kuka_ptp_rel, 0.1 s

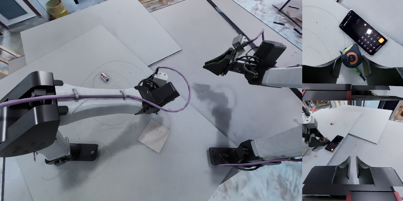R joints -9 104 48 30 -70 -23, 406 -259 136, 45 88 -15, 89 -46 -2, 18. L joints -63 119 75 -20 -41 -38, 283 8 41, 73 1 -68, -17 -97 -19, 67. Camera 37 -7 566, 38 3 -92, 3 -100 -2

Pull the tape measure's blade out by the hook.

R: GRIP(17.9)
L: PTP_REL {A1 0.47, A2 -1.03, A3 0.24, A4 -0.04, A5 1.62, A6 2.40}
L: GRIP(26.6)
